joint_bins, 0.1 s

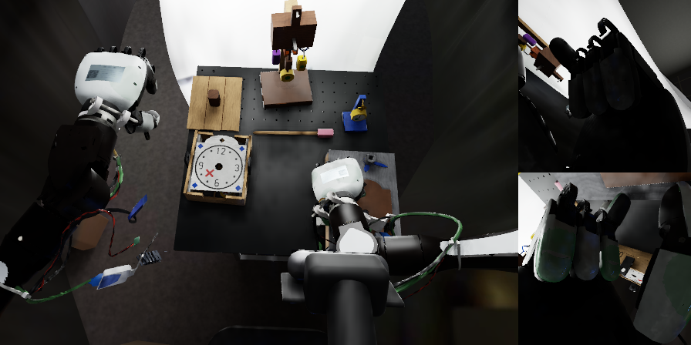R joints -28 -78 31 -84 -79 23, 333 -65 59, 0 23 -97, -100 -4 -1, 32, tips 40 100 69, 43 46 77, 23 76 1, 39 72 -12, 53 71 -25. L joints 0 -19 37 -93 -25 155, 444 293 248, 36 -55 -75, 92 10 37, 29, tips 33 -100 75, 36 -48 83, 15 -76 10, 30 -76 -4, 44 -76 -15. Camera 114 81 784, 36 2 -93, 6 -100 0

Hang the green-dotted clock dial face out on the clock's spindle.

126 134 126 126 132 129 100 128 128 128 128 128 128 128 128 128 128 128 128 128 128 128 128 128 128 128 128 128 90 128 128 128 128 128 128 128 128 128 128 128 128 128 128 128
